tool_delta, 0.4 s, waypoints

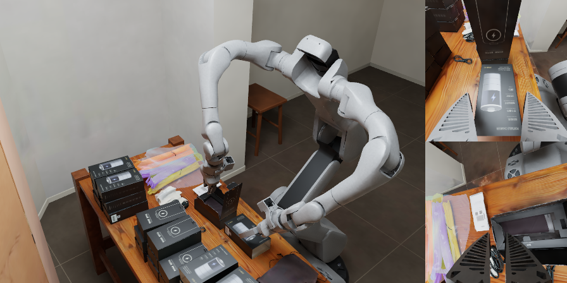R -20 1233 1432, -11 92 37, 42 38 -82, 32. L 162 1257 1209, -39 75 53, 80 0 59, 113. Base. Head 0 49. Camera 1353, 0 56 83, 100 0 0

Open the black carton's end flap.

R500500506503494492499 L500500500500500500501 B500500500 E500499
